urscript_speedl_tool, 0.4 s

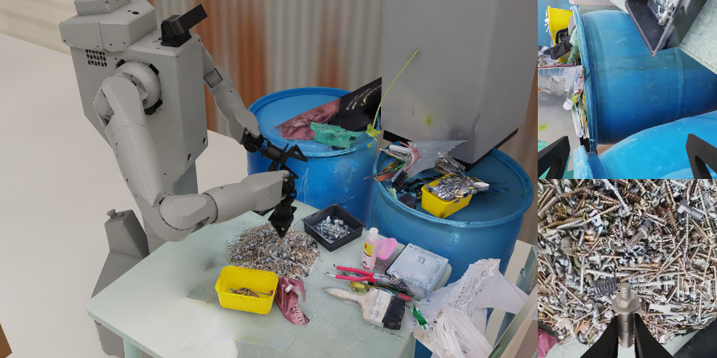R 46 1225 1456, -1 100 0, 41 0 91, 12. L 122 1154 1763, 87 37 -33, -35 93 14, 89. Camera 1317, 0 56 83, 100 0 0

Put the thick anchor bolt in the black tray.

speedl(in_tool([-0.087, 0.120, -0.006, -0.01, -0.01, 0.14]), a=5) # right
rq_move(236) # right
speedl(in_tool([0.000, 0.000, 0.000, 0.00, 0.00, 0.00]), a=5) # left
rq_move(3) # left
